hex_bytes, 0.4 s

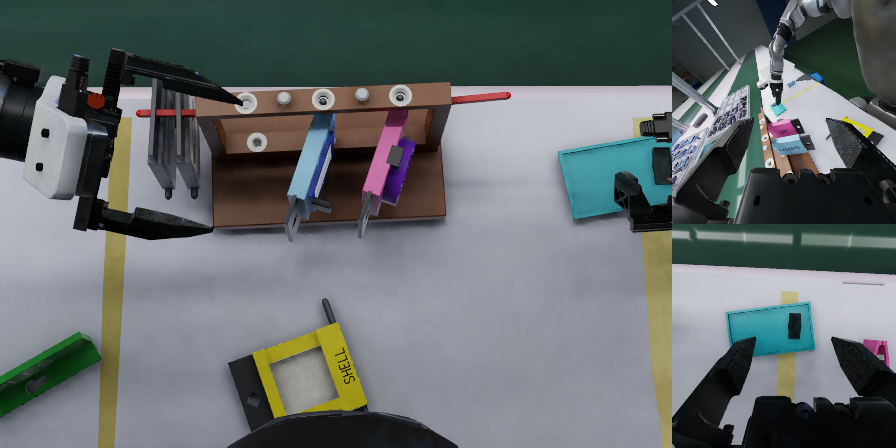R 273 810 220, -3 87 49, 100 0 5, 81. L -87 625 179, 95 26 -15, -25 41 -88, 82. Camera 847, -1 98 22, 100 1 0

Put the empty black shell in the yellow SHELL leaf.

8087FE8287F880F82D7E4800800800800800800001
